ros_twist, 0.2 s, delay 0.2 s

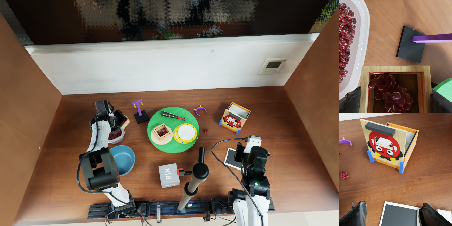R 230 -305 209, 83 -22 -52, -25 -97 1, 47. L 426 303 152, 53 -18 -83, 55 -67 50, 55. Camera -106 41 1012, 55 0 -83, -3 -100 -2

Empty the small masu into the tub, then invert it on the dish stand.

right_twist: {linear: {x: 0.000, y: 0.000, z: 0.000}, angular: {x: 0.00, y: 0.00, z: 0.00}}
right_gripper: {position: 0.048}
left_twist: {linear: {x: 0.003, y: 0.045, z: -0.009}, angular: {x: -0.95, y: 0.14, z: 0.58}}
left_gripper: {position: 0.014}
